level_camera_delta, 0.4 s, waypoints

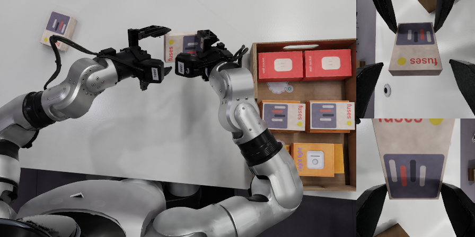R -38 626 191, -37 71 60, 10 -61 79, 57. L -101 603 180, 66 62 42, -10 63 -77, 76. Camera 740, -13 99 7, 99 13 0

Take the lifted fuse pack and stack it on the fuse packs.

R495492504503499500482 L502499510502498499501
